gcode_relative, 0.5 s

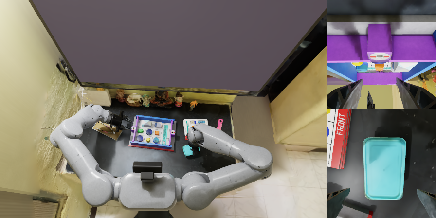R 285 -242 99, 0 0 -100, -96 -26 0, 81. L 422 142 103, -9 -81 -58, 99 -11 0, 41. Camera -88 -43 1285, 48 -2 -88, 1 -100 2

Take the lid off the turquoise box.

T1 G91 G1 X-1.2 Y0.6 Z-40.9 A0.2 B-0.1 C0.0 S82.2
T2 G91 G1 X0.2 Y1.3 Z-0.1
